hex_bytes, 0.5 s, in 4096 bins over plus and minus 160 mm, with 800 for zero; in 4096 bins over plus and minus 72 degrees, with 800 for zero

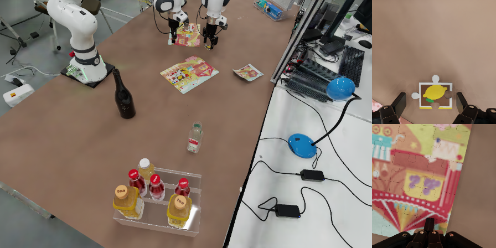R -39 856 1309, -1 100 1, 16 1 -99, 0. L 214 858 1281, 0 100 1, 54 0 -84, 78. Camera 873, 5 82 56, 100 -6 0

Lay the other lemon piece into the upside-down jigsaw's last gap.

800800800800800800FF480380B8498008008001FE
